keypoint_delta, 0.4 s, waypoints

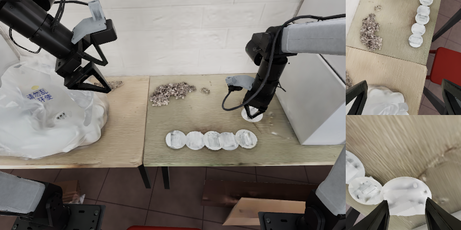R 249 487 404, 1 100 -4, 56 2 83, 48. L -162 287 352, 52 84 14, 28 -1 -96, 97. Camera 552, -1 78 62, 100 2 0

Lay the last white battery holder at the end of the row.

R549511424530503512459497514 L500500500501500495499500504
